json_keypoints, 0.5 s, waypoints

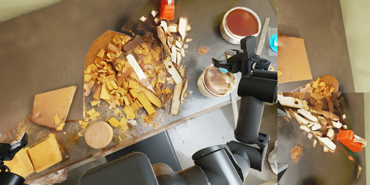R 356 -547 199, 68 14 -72, 13 -99 -7, 82. L 363 425 214, 75 -33 -57, -39 -92 2, 107. Camera 206 -83 1017, 15 -6 -99, -36 -93 0
{"right": {"points": [274.8, -563.6, 285.3, 349.8, -496.3, 202.6, 362.7, -597.4, 195.1]}, "left": {"points": [273.3, 464.6, 283.0, 338.4, 366.5, 215.6, 387.9, 483.0, 212.7]}}

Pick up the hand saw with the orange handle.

{"right": {"points": [283.3, -649.6, 252.4, 357.6, -608.9, 158.8, 346.0, -685.6, 148.9]}}
